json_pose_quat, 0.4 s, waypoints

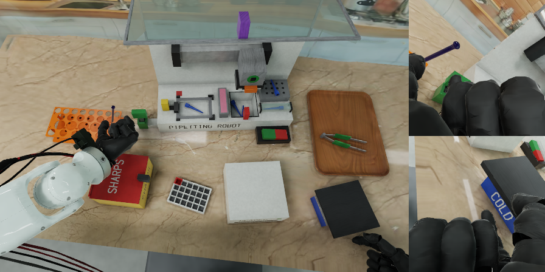R 239 -379 56, 70 71 -7, 7 3 100, 34, tips -32 -112 188, -13 -159 202, -24 -119 108, -11 -113 98, 0 -120 88. L 480 272 126, 85 49 -20, 43 -86 -26, 37, tips -48 130 201, -38 169 196, -32 128 106, -16 126 95, -5 130 83. Camera 164 13 777, 41 3 -91, 9 -100 1
{"right": {"position": [0.239, -0.379, 0.056], "rotation": [0.248, 0.287, 0.671, 0.637], "gripper": 0.034, "thumb": [-0.032, -0.112, 0.188], "index": [-0.013, -0.159, 0.202], "middle": [-0.024, -0.119, 0.108], "ring": [-0.011, -0.113, 0.098], "little": [0.000, -0.120, 0.088]}, "left": {"position": [0.480, 0.272, 0.126], "rotation": [0.245, -0.769, -0.096, -0.583], "gripper": 0.037, "thumb": [-0.048, 0.130, 0.201], "index": [-0.038, 0.169, 0.196], "middle": [-0.032, 0.128, 0.106], "ring": [-0.016, 0.126, 0.095], "little": [-0.005, 0.130, 0.083]}}

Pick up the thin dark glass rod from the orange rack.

{"right": {"position": [0.238, -0.380, 0.055], "rotation": [0.249, 0.287, 0.672, 0.636], "gripper": 0.036, "thumb": [-0.031, -0.112, 0.188], "index": [-0.013, -0.159, 0.201]}, "left": {"position": [0.506, 0.286, 0.120], "rotation": [0.247, -0.767, -0.096, -0.584], "gripper": 0.000, "thumb": [-0.029, 0.146, 0.195], "index": [-0.026, 0.150, 0.188]}}
